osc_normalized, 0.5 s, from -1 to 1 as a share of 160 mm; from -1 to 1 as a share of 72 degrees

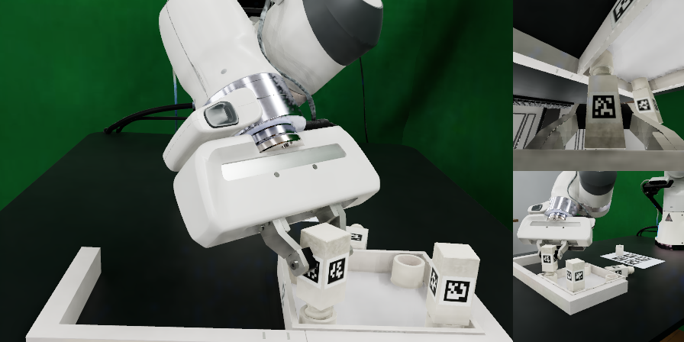R 642 -5 86, 57 40 -71, -57 82 1, 30. Camera 1087 -109 289, -95 10 -28, 9 99 5

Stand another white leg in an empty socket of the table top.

[0.000, 0.000, -0.037, 0.000, 0.000, 0.000, 0.37]
